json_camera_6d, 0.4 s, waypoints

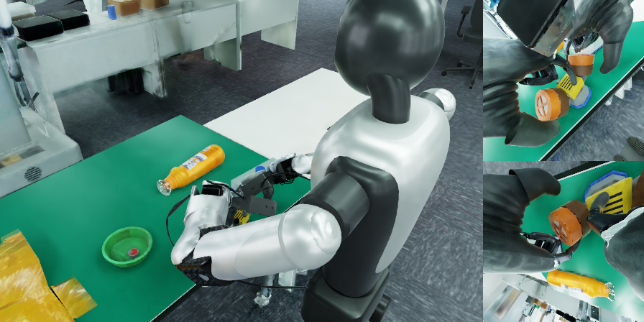R 25 142 1200, -17 95 27, -85 -28 45, 78, tips 37 88 125, 40 163 138, 23 110 67, 1 114 69, -21 114 67. L 7 182 1124, 18 88 44, 4 44 -90, 68, tips 68 -90 133, 74 -150 141, 47 -101 73, 25 -111 71, 5 -114 70. Camera 886, 0 -81 -58
{"right": {"position": [0.025, 0.142, 1.200], "rotation": [-0.499, 0.153, -0.853, -0.850, -0.280, 0.447], "gripper": 0.078, "thumb": [0.037, 0.088, 0.125], "index": [0.040, 0.163, 0.138], "middle": [0.023, 0.110, 0.067], "ring": [0.001, 0.114, 0.069], "little": [-0.021, 0.114, 0.067]}, "left": {"position": [0.007, 0.182, 1.124], "rotation": [0.983, -0.175, -0.046, 0.035, 0.437, -0.899], "gripper": 0.068, "thumb": [0.068, -0.090, 0.133], "index": [0.074, -0.150, 0.141], "middle": [0.047, -0.101, 0.073], "ring": [0.025, -0.111, 0.071], "little": [0.005, -0.114, 0.070]}}

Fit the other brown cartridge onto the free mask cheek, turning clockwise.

{"right": {"position": [0.029, 0.115, 1.200], "rotation": [-0.497, 0.151, -0.854, -0.849, -0.289, 0.443], "gripper": 0.084, "thumb": [0.037, 0.089, 0.125], "index": [0.039, 0.163, 0.138], "middle": [0.023, 0.110, 0.067], "ring": [0.001, 0.114, 0.069], "little": [-0.021, 0.114, 0.067]}, "left": {"position": [0.007, 0.187, 1.124], "rotation": [0.984, -0.175, -0.041, 0.038, 0.425, -0.905], "gripper": 0.067, "thumb": [0.068, -0.090, 0.134], "index": [0.074, -0.150, 0.141], "middle": [0.047, -0.101, 0.073], "ring": [0.025, -0.111, 0.071], "little": [0.005, -0.114, 0.070]}}
